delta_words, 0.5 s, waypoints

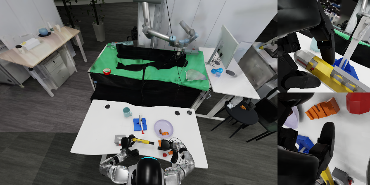R 249 1126 328, 4 98 19, -99 7 -12, 47, tips -11 56 133, -10 113 131, -48 45 62. L -16 1075 382, 51 70 50, -10 63 -77, 27, tips 5 -71 131, 6 -103 130, -40 -46 63. Camera 1163, 2 75 66, 100 -2 0

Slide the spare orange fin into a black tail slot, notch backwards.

R left 4 down 9 near 5 ccw 7 tipright 1 close 2t500499500i500499500 L right 0 tipaway 0 close 27t500500500i500499500
